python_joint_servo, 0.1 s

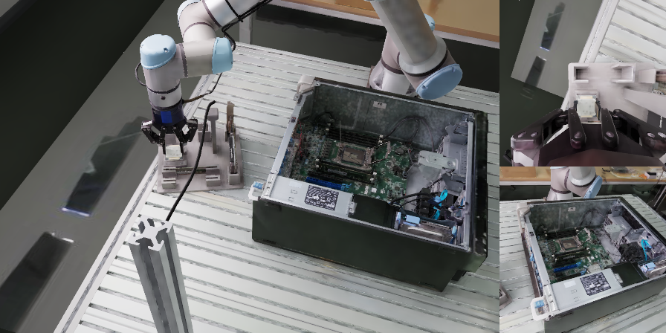R joints 31 -55 86 -121 -89 -81, 470 -515 47, 0 0 -100, -38 93 0, 40. Camera 1239 -78 998, -62 -19 -76, -30 95 1
arm.servo_j([0.541, -0.958, 1.493, -2.119, -1.558, -1.410])
arm.gripper.move(0.040)

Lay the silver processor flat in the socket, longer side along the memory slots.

arm.servo_j([0.538, -1.057, 1.340, -1.868, -1.557, -1.413])
arm.gripper.move(0.000)
